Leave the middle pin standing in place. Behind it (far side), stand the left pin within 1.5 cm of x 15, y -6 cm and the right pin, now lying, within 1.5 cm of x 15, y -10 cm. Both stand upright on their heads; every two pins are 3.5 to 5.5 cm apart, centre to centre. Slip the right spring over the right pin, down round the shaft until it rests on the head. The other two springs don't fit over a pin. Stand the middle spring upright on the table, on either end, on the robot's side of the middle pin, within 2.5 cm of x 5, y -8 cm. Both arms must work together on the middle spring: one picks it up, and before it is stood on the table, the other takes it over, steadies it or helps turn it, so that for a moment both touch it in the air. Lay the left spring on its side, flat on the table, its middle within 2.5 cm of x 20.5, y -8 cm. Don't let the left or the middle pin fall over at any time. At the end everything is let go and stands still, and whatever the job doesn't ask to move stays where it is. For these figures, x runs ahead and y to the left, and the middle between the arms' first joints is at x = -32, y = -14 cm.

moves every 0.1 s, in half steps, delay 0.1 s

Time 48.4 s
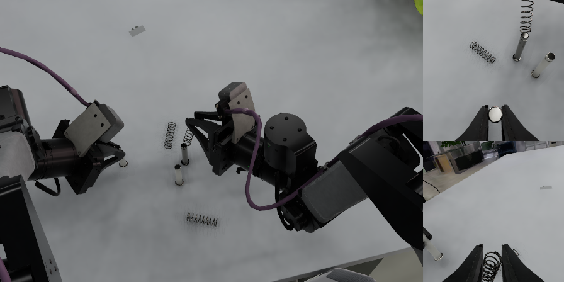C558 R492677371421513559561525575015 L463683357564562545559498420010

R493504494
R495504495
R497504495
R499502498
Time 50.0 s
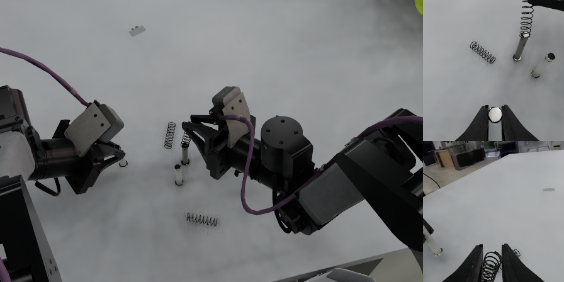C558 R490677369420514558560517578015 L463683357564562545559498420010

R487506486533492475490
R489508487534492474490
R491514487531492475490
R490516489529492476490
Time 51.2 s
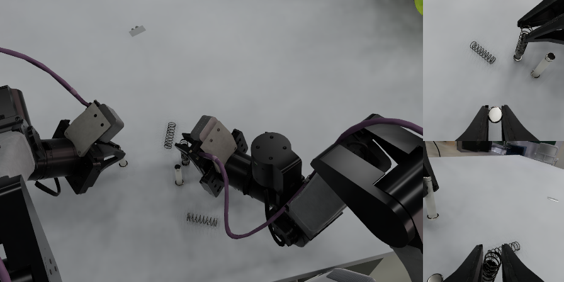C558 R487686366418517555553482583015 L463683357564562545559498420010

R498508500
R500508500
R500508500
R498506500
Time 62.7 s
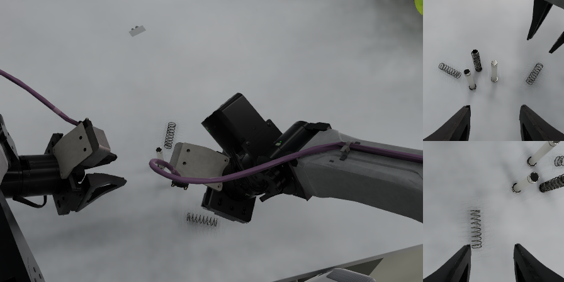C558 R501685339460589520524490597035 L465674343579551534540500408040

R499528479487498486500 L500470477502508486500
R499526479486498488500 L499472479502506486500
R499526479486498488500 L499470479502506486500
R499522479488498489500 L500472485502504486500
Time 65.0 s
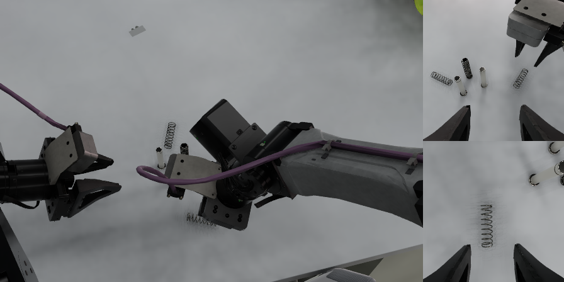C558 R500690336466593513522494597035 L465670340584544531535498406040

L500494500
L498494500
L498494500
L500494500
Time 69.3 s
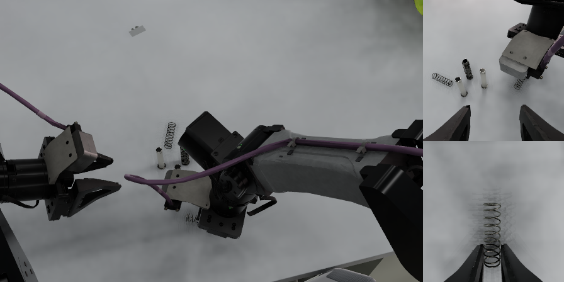C558 R501701335475597503520502598014 L465669339584544531535499406040

R495416505509470537490
R490416508511468544490
R483432508512468551490
R480444507511466554490
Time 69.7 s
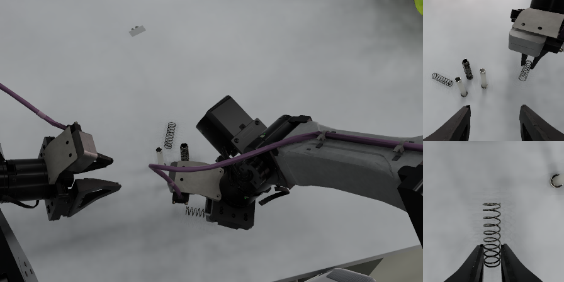C558 R501692335459591501507502600014 L465669339584544531535499406040

R475448510512466557490 L502502499
R470444513514466559490 L507502498
R468436512513466561490 L517506492500502498500
R468432512513466563490 L526508488501502496500
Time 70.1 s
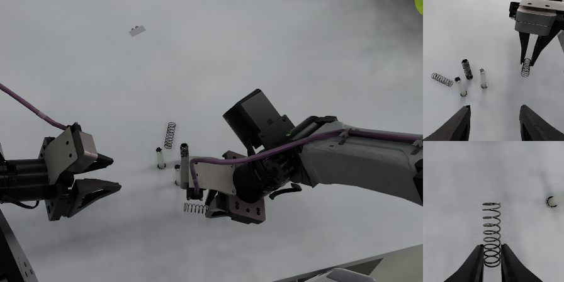C558 R499690336440580495494502600014 L465670339584544531535499406040

R470432511510466565490 L537510485501500494500
R473436508509466562490 L545512485503500495500
R477444502505464561490 L549510488505500495500
R480456499502464558490 L545510493507500496500
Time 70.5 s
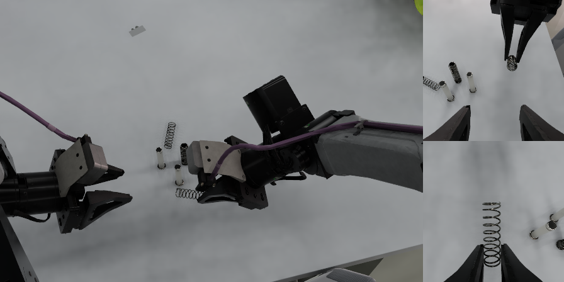C558 R496683339424564489483496598014 L470671335586542530535497406040

R485464496499466553490 L541510494507500496500
R486462498497468551490 L541512494507500496500
R489468495495474542490 L539512493505500495500
R496478491493480533490 L536510495505500495500
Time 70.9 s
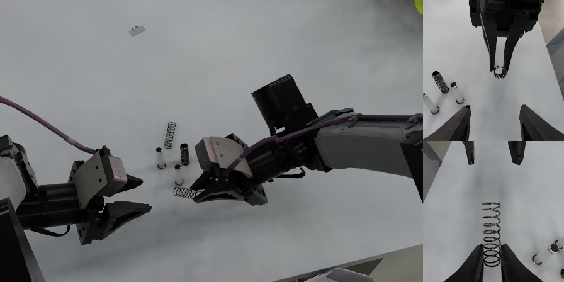C558 R494681338415546476471496596014 L477672332587539531534497406040

R501486490496486524490 L524506502507498496500
R504492491494490515490 L520506503507498498500
R508500492496494509490 L515506504505498497500
R510504492495496505490 L518506503
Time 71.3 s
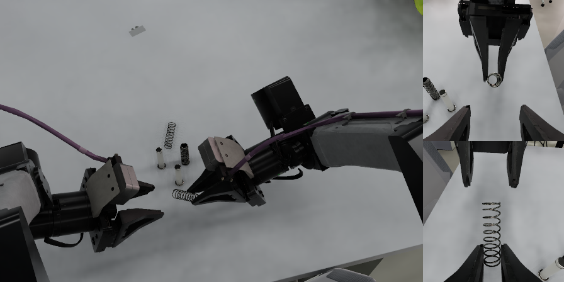C558 R493681336413538469465497594014 L481673330587536532535497406040

R510508492493498502490 L516506502
R510506492493498502490 L514504502
R513510491491498502490 L512504501
R513512489489498501490 L514504502504502499500
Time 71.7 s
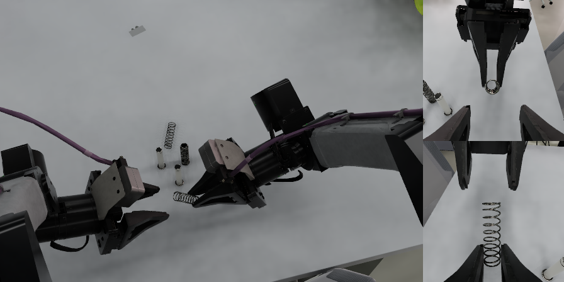C558 R493682336413538468465498594014 L483674330588536532536498407040

R514514487489498501490 L515506500
R513510489489498501490 L513504499
R513506491491498502490 L510504501
R512502493493498502490 L508502502
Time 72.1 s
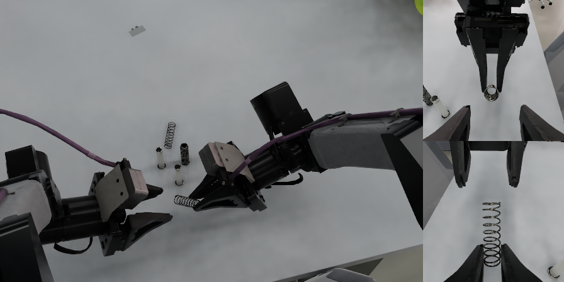C558 R494684335414538467465501594014 L484674330588535532535498406040

R510500494495500505490 L506502501
R510498494495500505490 L506504501
R509498496497500505490 L506504501
R509496496497500505490 L506504501
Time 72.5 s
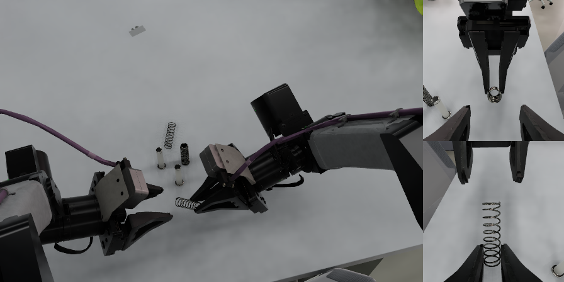C558 R494685334414538467464502593014 L484674330588535533535498406040

R509496498497500505490 L506504501
R509496498497500505490 L506504501
R507496498497500505490 L506504500
R507496498497498505490 L504504499
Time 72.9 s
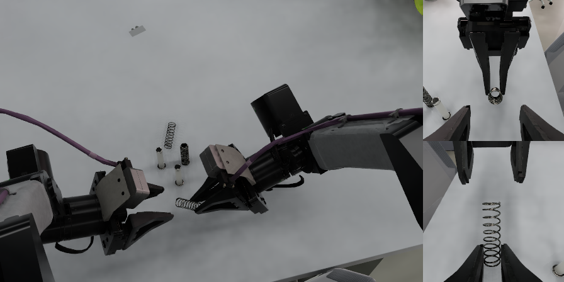C558 R494685334414538467465502593014 L484674330588535532535499406040

R509496498497500505490
R509496498497500505490
R507496498497500505490
R507496498497498505490 L504504501
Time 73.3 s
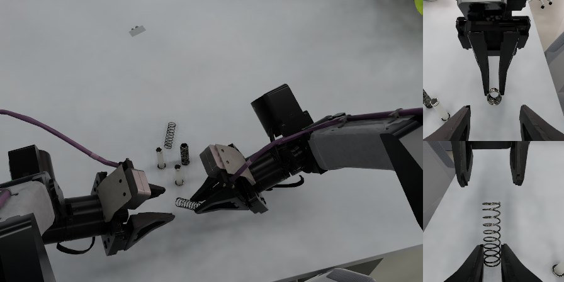C558 R494685334414538467465502593014 L485674330588535532535499406040

R507496496497498505490 L508508502
R509496496495500505490 L511512505
R509496496495500505490 L515516508
R509496496495500505490 L518516511
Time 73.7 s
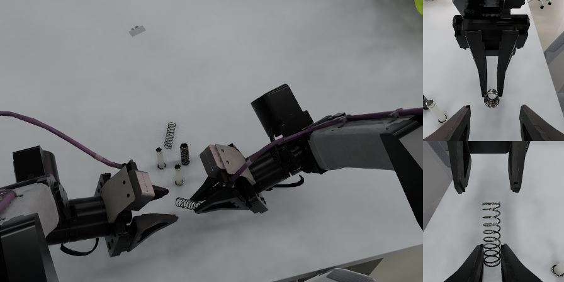C558 R494685335414538467465501593014 L486675330588535532534499406040

R509496498497498505490 L517514513
R507496496495498505490 L512510511
R509496496495500505490 L509508513
R507496498497500505490 L507508512
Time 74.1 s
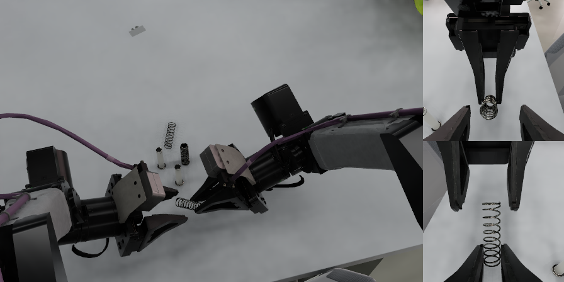C558 R494685334414538467464502593014 L489677331589534531534498406040

R507496498497500505490 L510508511
R507496498497500505490 L508508510
R507496496495500505490 L508508510
R509496496495500505490 L504506509
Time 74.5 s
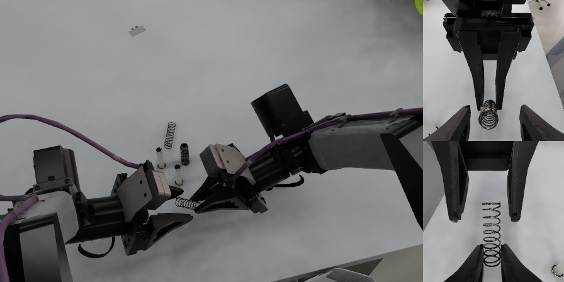C558 R494685335414538467465501593014 L491678331589534531534498406040

R509496496495498505490 L500506508
R509496496495498505490 L496504507
R507496496495498505490 L497504505
R507496498 L497506505
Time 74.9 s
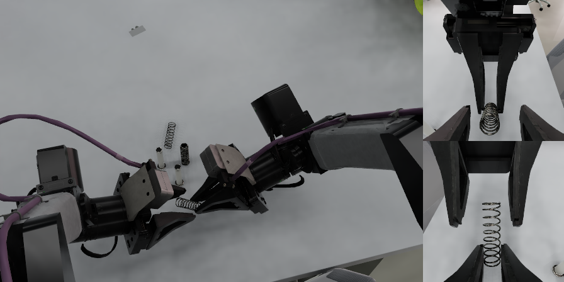C558 R494685334414538466464502593014 L492678332589534531534497406040

R507496498 L497506505
R507496498 L497506503
R507496498 L497506503
R507496498 L497506503
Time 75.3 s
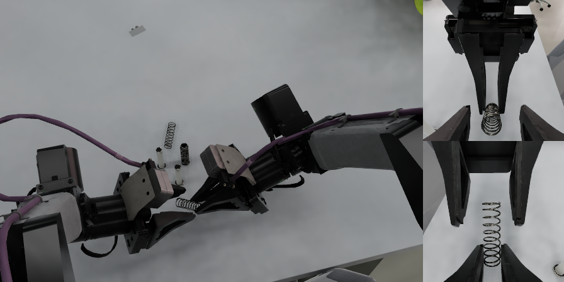C558 R494685334414538466464502593014 L492678332589534532534498406040

R507496498 L497506503
R506496500 L497506503
R505498497 L497506503
L497506503
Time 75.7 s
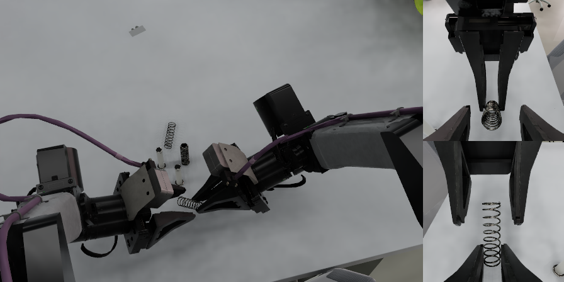C558 R495684334413536466464503593014 L492678332589534532534498406040

L497506503
L498506501
L498506501
L498506501500498502460
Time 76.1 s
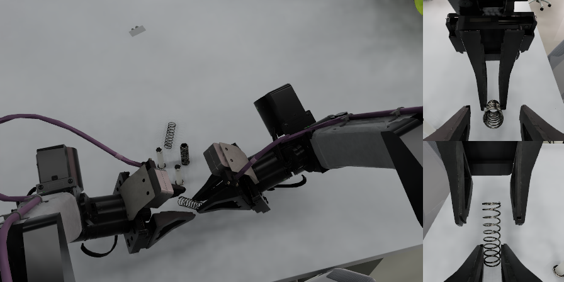C558 R495684334413536465464503593014 L492678332589534532534498406040

L498506501500498502460
L498506500500500502482
L498504500500500502487
L498504501500500502487
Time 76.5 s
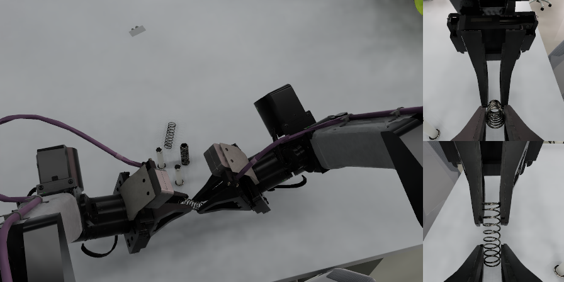C558 R495684334413535465464503593014 L492678332589534532535498406014

L498504501500500502487
L498504501
L498504501
L498504501
L498504501
L496504501
L496504501
L496504501
L497504503
L497502503
L497502503
L495502503
L495502503
L497502503
R500500502502502499521 L497502503
R500500502502502499521 L497502503
R500500502502502500517 L497502503
R497494505 L497502503
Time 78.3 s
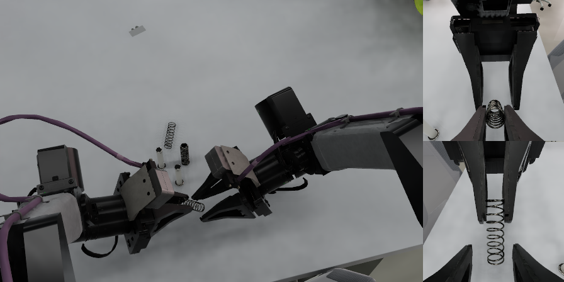C558 R496685333413536465464504593033 L492678332589534532535498406014

R496492509 L497502503
R496492509 L495502503
R503488511 L495502503
R509486515 L497502503
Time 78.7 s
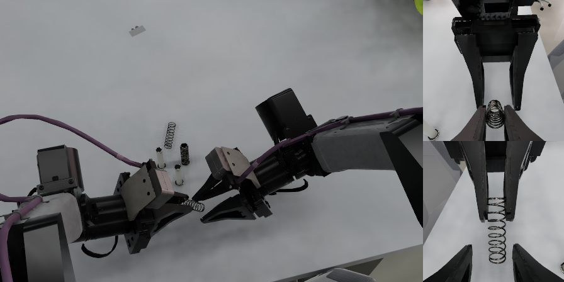C558 R496685333413535465464504593033 L492678332589534532535498406014

R522482518 L497504505499498504490
R529476522 L497506505498498508490
R541466525506504500500 L496512509496494515490
R549456527509506498500 L497514512492492523490
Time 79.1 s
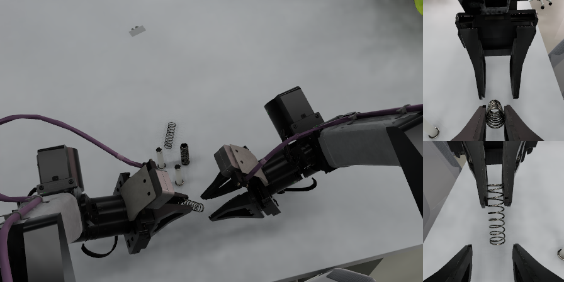C558 R501686335413537466466506594033 L492679332588536532535498406014

R563448529510514494500 L498516516488490530490
R572442533513520491500 L496516517487488534490
R561452526511520488500 L491514518488488530490
R566464523509522482500 L489512520488488532490
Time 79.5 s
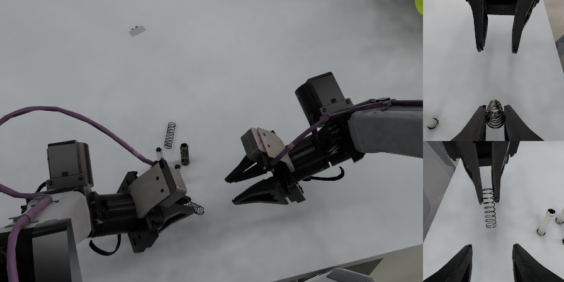C558 R510680340411539474474504596033 L493682333582548532538497407014

R571472522505526479500 L488512522488488532490
R574474525506528477500 L489510520488488532490
R579468529506530477500 L489512520485486533490
R579468531505530474500 L487512519485486535490
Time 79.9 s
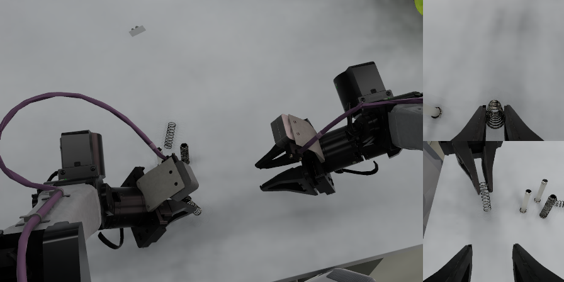C558 R521675343412546487487503599033 L493685335573561531541497409014

R570474524502528478500 L487510519487486534490
R565478519500526477500 L487512519485486533490
R560480515499524479500 L485516517483484535490
R543486511498518483500 L485520517486486530490
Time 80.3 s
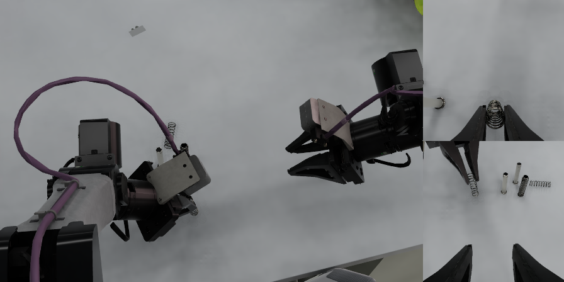C558 R531671348416554500501502600033 L493687337561574529545497411014

R527488507499512489500 L486526513487488526490
R512492503500506492500 L484534506490490516490
R507492504501504494500 L486538505491492510490
R507490506503504495500 L488534505494494507490
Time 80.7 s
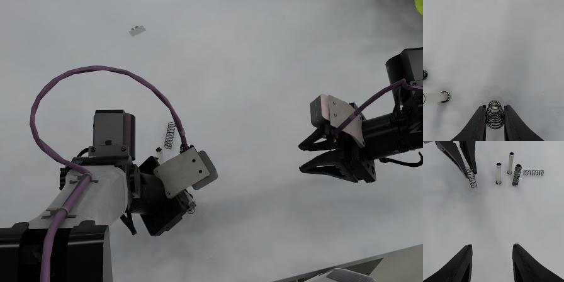C558 R535671348418557503505503600033 L492689338552581528549499413014

R505490505503504495500 L492530506497496505490
R505488505503504497500 L494522507
R505488505 L495520505
R505488505 L495518503
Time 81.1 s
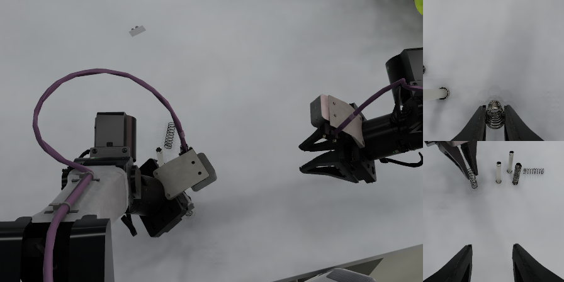C558 R535671348418557503506504600033 L491691338550582528550499413014

R505488505 L497518503
R505488505 L498518501
R505490505 L498518501
R503492505 L498518501498498501527
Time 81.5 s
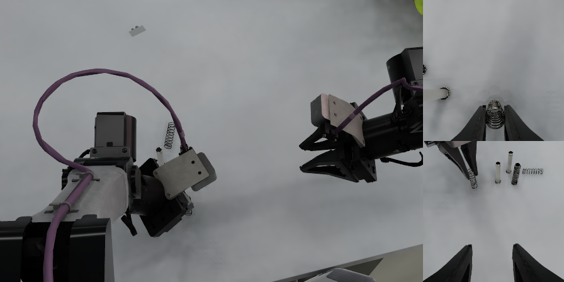C558 R535670348418558503506503600033 L491691339550582528550499413014

R501496504 L498518501498498501527
R501498502 L496518501496498501522
L496518499
R501498502 L496518499
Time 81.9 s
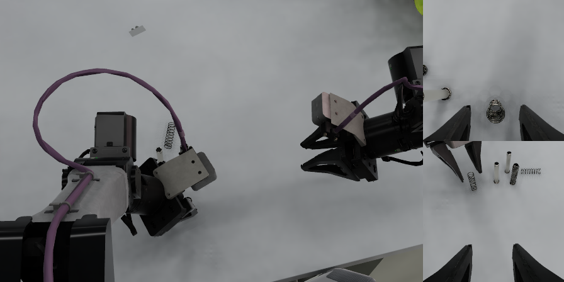C558 R536670348419558504507503600033 L491691339550582528550499413040

L498516500
R501498502 L496516499
R501498502 L496516499
L492508498
L489500495
R500496502 L482482491
R500496502 L476464488
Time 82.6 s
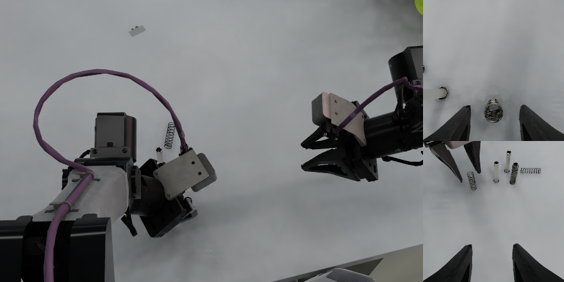C558 R536670348419558504507503600033 L491692338550582526550497413040

R500496502 L458440487502498499500
R500496502 L445420490510500494500
R499496504 L456432493510502494500
R499496504 L453440490511504488500
